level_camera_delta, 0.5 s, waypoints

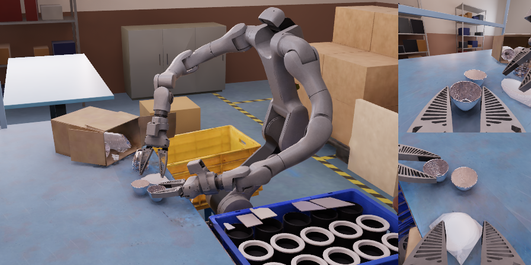R -198 824 1758, -14 87 -48, -97 -1 26, 83. L -155 814 1583, -93 26 25, 26 -1 97, 71. Camera 857, 0 34 94, 100 0 0

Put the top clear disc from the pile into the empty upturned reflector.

R503503501500499499501 L500504501500500500495
